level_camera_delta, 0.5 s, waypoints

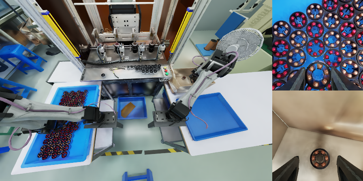R 622 637 478, 60 76 27, 42 0 -91, 52. L -565 632 73, -50 83 24, 42 -1 91, 34. Camera 565, 1 88 47, 100 -1 0

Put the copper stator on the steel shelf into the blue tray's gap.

R500500500500500500499 L499516500500500500495
